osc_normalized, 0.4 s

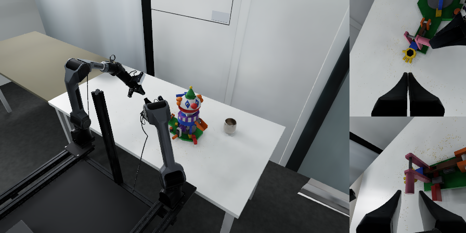R 375 112 93, 74 43 -51, -7 -71 -70, 26. L 391 221 157, 45 -40 -80, -88 -35 -32, 0. Camera -458 -636 948, 63 45 -63, 59 -81 1

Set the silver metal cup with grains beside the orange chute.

[-0.041, -0.033, 0.030, 0.000, 0.000, 0.000, 0.47, 0.000, 0.000, 0.000, 0.000, 0.000, 0.000, 1.00]
